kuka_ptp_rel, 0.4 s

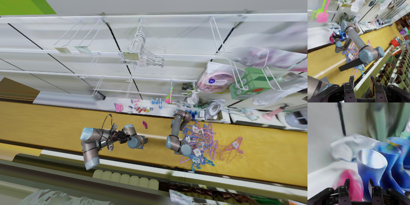R joints 75 20 88 -253 -103 -165, 549 -344 269, 71 -41 -57, -55 -83 -8, 44. L joints 33 -169 115 -77 -112 -214, 53 253 1131, 0 -71 -71, -51 -61 61, 36. Camera 81 2 1898, 37 10 -92, 11 -99 -6

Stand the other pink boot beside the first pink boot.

R: PTP_REL {A1 0.10, A2 -0.15, A3 0.13, A4 0.23, A5 -0.15, A6 -0.01}
R: GRIP(0.0)
L: GRIP(36.8)
